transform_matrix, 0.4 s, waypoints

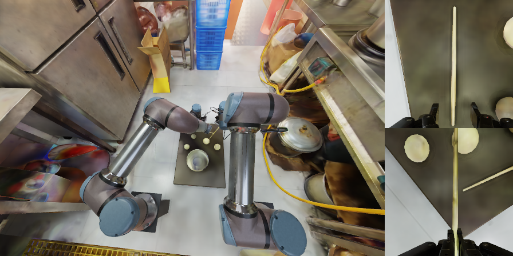R 679 -177 217, 13 -10 -99, 61 79 0, 6. L 694 47 112, 0 0 -100, -98 20 0, 47. Camera 73 13 1197, 49 6 -87, 7 -100 -3
right matrix: -0.783 0.609 0.126 0.679 0.601 0.793 -0.098 -0.177 -0.159 -0.001 -0.987 0.217; gripper: 0.006
left matrix: -0.196 -0.981 0.000 0.694 -0.981 0.196 -0.005 0.047 0.004 -0.001 -1.000 0.112; gripper: 0.047

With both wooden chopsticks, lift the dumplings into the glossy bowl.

right matrix: -0.784 0.608 0.122 0.678 0.601 0.794 -0.095 -0.177 -0.155 -0.001 -0.988 0.217; gripper: 0.000
left matrix: -0.196 -0.981 0.000 0.693 -0.981 0.196 -0.004 0.043 0.004 -0.001 -1.000 0.074; gripper: 0.032
